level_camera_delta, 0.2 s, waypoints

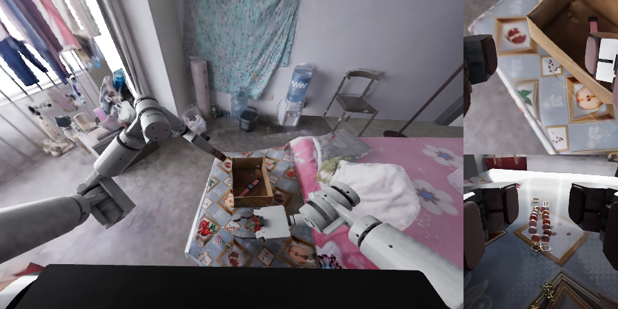R 14 849 310, -96 29 2, 2 0 100, 61. L -83 578 601, 36 83 42, 71 4 -70, 102. Base. Camera 894, 0 70 71, 100 0 0

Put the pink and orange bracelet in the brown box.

R500502501 L500500500500500500499 B500500500
